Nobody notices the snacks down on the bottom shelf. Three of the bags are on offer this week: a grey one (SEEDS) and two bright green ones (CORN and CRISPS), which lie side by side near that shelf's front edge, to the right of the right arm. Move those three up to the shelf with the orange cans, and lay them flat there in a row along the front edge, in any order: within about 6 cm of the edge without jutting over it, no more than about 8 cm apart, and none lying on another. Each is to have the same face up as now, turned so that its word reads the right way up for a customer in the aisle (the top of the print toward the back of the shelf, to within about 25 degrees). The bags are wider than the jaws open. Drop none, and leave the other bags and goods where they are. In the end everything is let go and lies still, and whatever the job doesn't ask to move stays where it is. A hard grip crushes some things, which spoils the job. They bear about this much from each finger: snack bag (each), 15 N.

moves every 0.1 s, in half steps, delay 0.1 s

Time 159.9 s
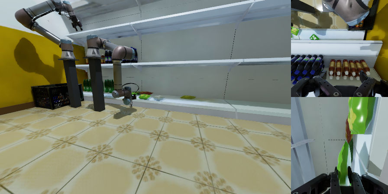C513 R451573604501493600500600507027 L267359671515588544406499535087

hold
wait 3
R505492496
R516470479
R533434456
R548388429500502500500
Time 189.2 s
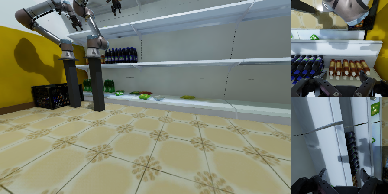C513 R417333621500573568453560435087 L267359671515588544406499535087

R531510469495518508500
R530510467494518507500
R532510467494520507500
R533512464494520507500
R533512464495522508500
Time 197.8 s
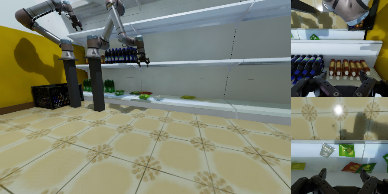C513 R497490569515591539407500536087 L267359671515588544406499535087

R505548507497506503500
R504542505
R504542505499504503500
R506542504498504501500
R505544507498506501500
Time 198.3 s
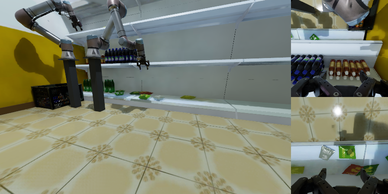C513 R497497570515592538408499539087 L267359671515588544406499535087

R507546506498506501500
R505548507498506501500
R505548507496506501500
R505548507496506501500
R504540505
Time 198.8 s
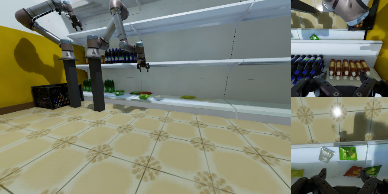C513 R498504571515592536409499542087 L267359671515588544406499535087

R506542504
R506542504498504501500
R507544506498504501500
R505546507498506501500
R505548507499506503500
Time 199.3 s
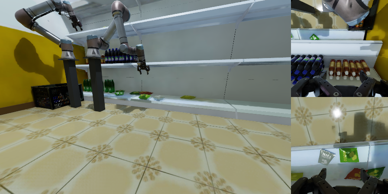C513 R498511572515593534410499544087 L267359671515588544406499535087

R505548507497506503500
R505548507497506503500
R504542505
R504542505
R506542504498504501500
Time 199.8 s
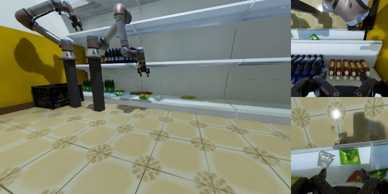C513 R498517573515593533411498546087 L267359671515588544406499535087

R507544506498506501500
R507546506498506501500
R505548507498506501500
R505548507496506501500
R505550507496506501500
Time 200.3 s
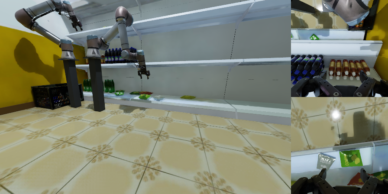C513 R499524574515594532413498549087 L267359671515588544406499535087

R505542507
R505542507
R505542507498504501500
R505544507498506501500
R505546507498506501500
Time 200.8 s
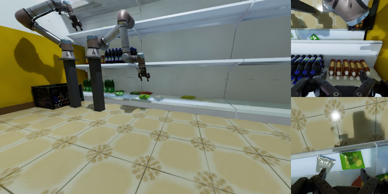C513 R499531575516594530414498551087 L267359671515588544406499535087

R505548507499506503500
R507548506497506503500
R507550506497506503500
R506542504
R505542507
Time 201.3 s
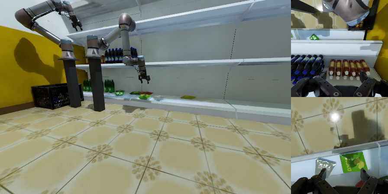C513 R500538576515595528416497554087 L267359671515588544406499535087

R505542507498504501500
R505544509498506501500
R506546511498506501500
R506546511496506501500
R507548512496506501500
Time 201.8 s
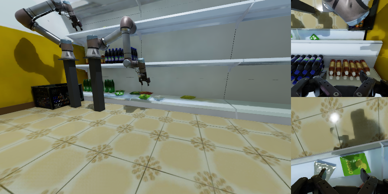C513 R501544577515595527417497556087 L267359671515588544406499535087

R507548512496506501500
R506540511
R507538512498506501500
R508538516498506501500
R510538520496506501500
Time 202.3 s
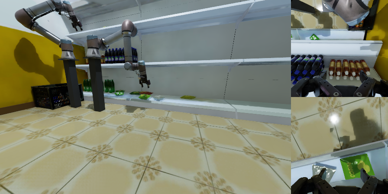C513 R501551579515596525419498559087 L267359671515588544406499535087

R511540524497506503500
R514540525497506503500
R514542525497506503500
R512542526497508503500
R510536522498506501500
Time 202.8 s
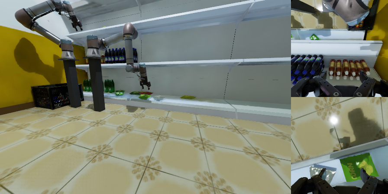C513 R503557582515596523421498561087 L267359671515588544406499535087

R509532524496506501500
R512528527496508501500
R515528533496508501500
R515528535497508503500
R516528537497508503500
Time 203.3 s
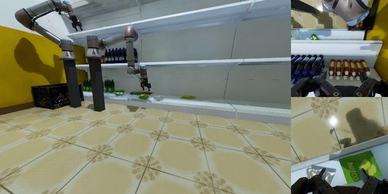C513 R504562586515597521423498564087 L267359671515588544406499535087

R516528537497508503500
R517528539497510503500
R514524531497508503500
R513520534497508503500
R513518536497508503500
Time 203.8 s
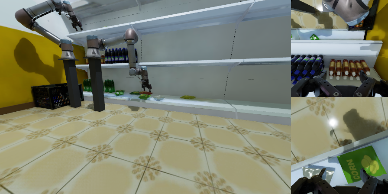C513 R507566592514597519426498568087 L267359671515588544406499535087

R515516539496508501500
R515516541496508501500
R518516542496508501500
R518516542497508503500
R519516544497508503500
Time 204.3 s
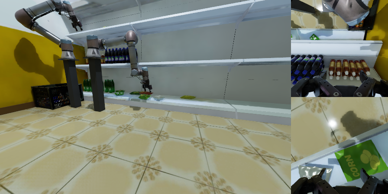C513 R509568597514598516429498571087 L267359671515588544406499535087

R514514537497506503500
R514514537497506503500
R515514539497506503500
R515514541497508503500
R518514542496508501500
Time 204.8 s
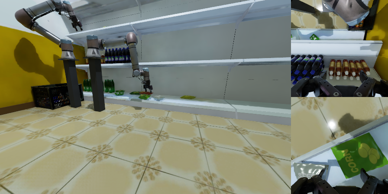C513 R511570603513598514432498573087 L267359671515588544406499535087

R518514542496508501500
R518514542496508501500
R516514543497508503500
R514512537497506503500
R513512536497506503500
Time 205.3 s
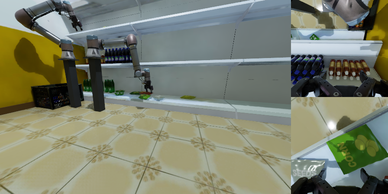C513 R514572610513598512435499576087 L267359671515588544406499535087

R512512532
R511512530
R511512528498504501500
R510512526
R511510524
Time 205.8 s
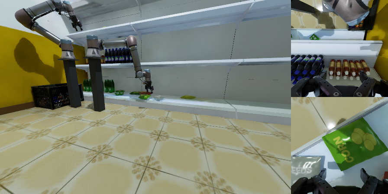C513 R516574614512599510437499578087 L267359671515588544406499535087

R510510520
R509508518498502501500
R506508517
R506508515
R506506515
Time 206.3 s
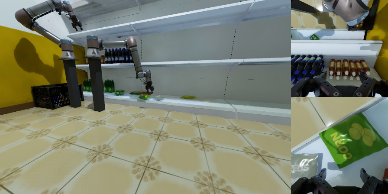C513 R517575617512599510438500578087 L267359671515588544406499535087

R505506513499502503500
R504506511
R504504511
R504504509
R504504509
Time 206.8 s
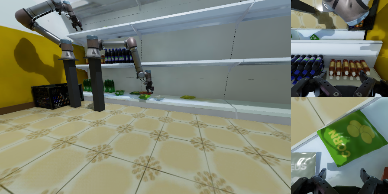C513 R518576619511599509439500579087 L267359671515588544406499535087

R503504507
R503504507
R503504507
R503504507
R503504507500502500500
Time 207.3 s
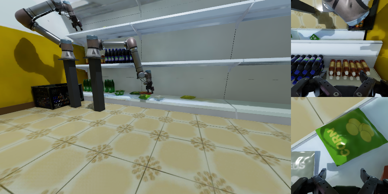C513 R518577620511599509439500579087 L267359671515588544406499535087

R503504507
R503504507
R505504507
R504502505
R502502506
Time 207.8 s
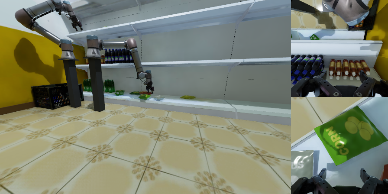C513 R518577622511599509439500580087 L267359671515588544406499535087

R501500504
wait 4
R502512499
R503522501
R500532500
R500536500
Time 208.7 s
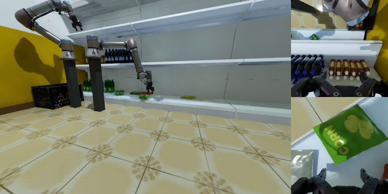C513 R519578622511599509439500580087 L267359671515588544406499535087

R501536502
R501534502
R501532502
R498528501
R498526501
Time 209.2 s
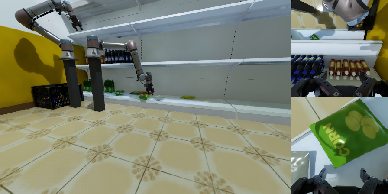C513 R519583622511599509439500580087 L267359671515588544406499535087

R498524501
R500522500
R500520500
R500518500
R500514500
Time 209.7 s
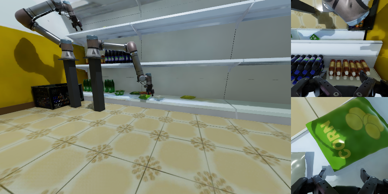C513 R519587622511599509439500580087 L267359671515588544406499535087

R500512500
R498512501
R498512501
R498510501
R500510500
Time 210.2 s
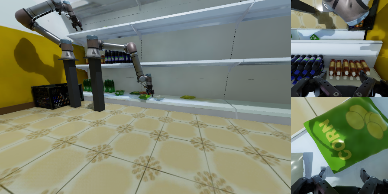C513 R519589622511599509439500580087 L267359671515588544406499535087

R500510500
R500510500
R500510500
R500508500
R500508500
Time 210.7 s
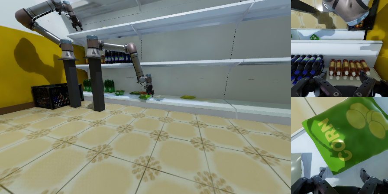C513 R519590622511599509439500580087 L267359671515588544406499535087

R500508500
R497508499
R497508499
R497508499
R500506500
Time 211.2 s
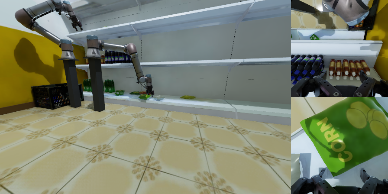C513 R519591622511599509439500580087 L267359671515588544406499535087

R500504500
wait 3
R491502493
R481502484
R472502476500502500500
R468500471
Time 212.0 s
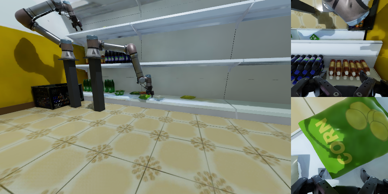C513 R517592622511599509439500580087 L267359671515588544406499535087

R473496474
R471496479500492500500
R467496485500484500500
R465496487500476500500
R462496491499468498500
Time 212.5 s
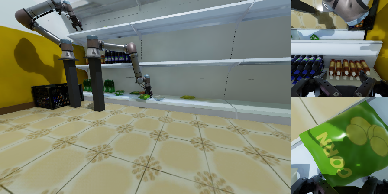C513 R512593619510599509438499578087 L267359671515588544406499535087

R459496492499464498500
R467496493499468498500
R467496493500468500500
R467496493500468500500
R469496492500470500500
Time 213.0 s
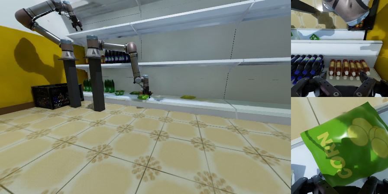C513 R506593617509599510425500567087 L267359671515588544406499535087

R471496492500470500500
R473496491502470499500
R475496490502472499500
R477494489501474497500
R479494491499476498500
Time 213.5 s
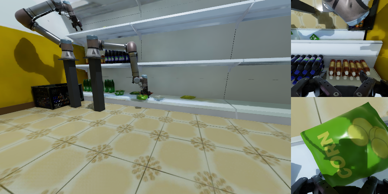C513 R501593616507599512416499554087 L267359671515588544406499535087

R481496490499478498500
R484496491500480500500
R486496490500482500500
R488496492500484500500
R489496493500486500500
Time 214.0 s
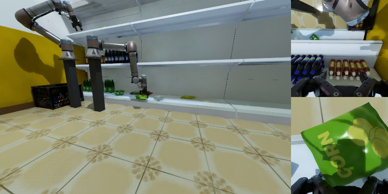C513 R498592615506599512410500544087 L267359671515588544406499535087

R492496495500488500500
R493496494502490499500
R493496494502490499500
R495496493501492497500
R496496495499492498500
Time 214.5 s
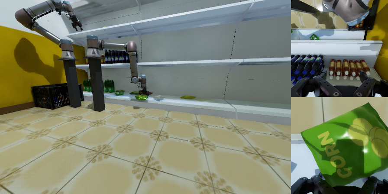C513 R496592614505599513408499538087 L267359671515588544406499535087

R496496495499492498500
R496496495500492500500
R496496495500492500500
R496496495500492500500
R496496495500492500500
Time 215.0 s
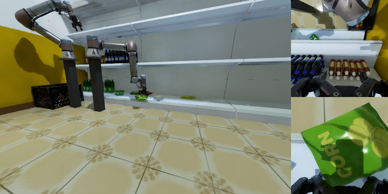C513 R495592614504599513406500535087 L267359671515588544406499535087

R496496495500492500500
R496496495500492500500
R496496495500492500500
R496498495500494500500
R499498496
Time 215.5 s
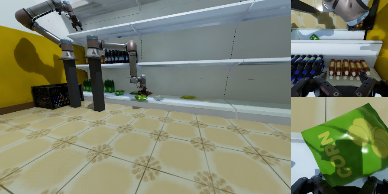C513 R494592613504599513405499531087 L267359671515588544406499535087

R499498496
R501496497
hold
R502496499
R504496499
R504496499
R504498499
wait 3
R506494511
R510490520
R510488522
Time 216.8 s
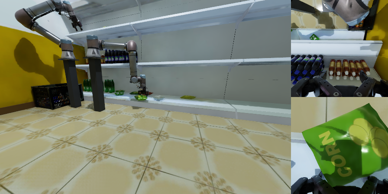C513 R494592613503599513404500529087 L267359671515588544406499535087

R506478521502498499500
R503470514
R501462508501496497500
R498456505
R500452504
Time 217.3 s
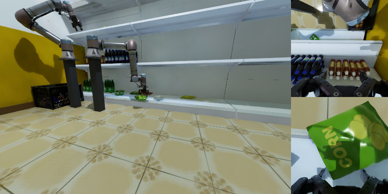C513 R495588615504599514404500529087 L267359671515588544406499535087

R500452504501496497500
R500450504
R499462503
R498462501501496497500
R497462497501494497500
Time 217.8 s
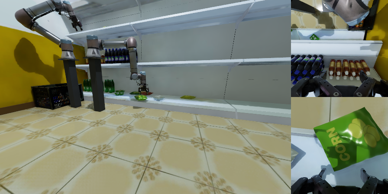C513 R495581616505599514404501527087 L267359671515588544406499535087

R496458495502494495500
R497456493502492495500
R497452493502492495500
R497454493502492495500
R493464486504488492500
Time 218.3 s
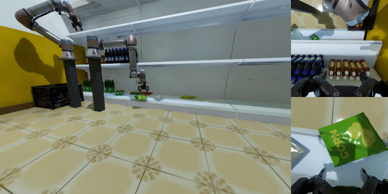C513 R495574615507599516403503523087 L267359671515588544406499535087

R489474476507484489500
R485482467508480486500
R484488463507478485500
R483492460509476484500
R480496458509474484500
